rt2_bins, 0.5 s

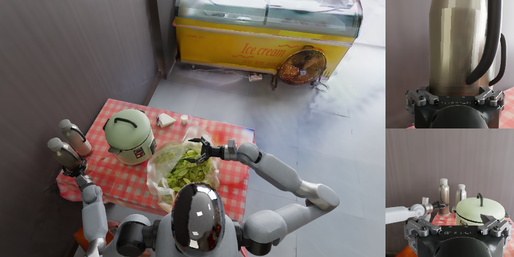R 391 45 428, 19 97 -18, 98 -19 0, 101. L 467 741 170, 75 65 -10, 66 -75 2, 95. Camera -130 13 1384, 56 0 -83, 0 -100 0

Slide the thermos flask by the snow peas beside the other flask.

0 128 128 128 128 128 128 0 146 172 109 129 128 158 120
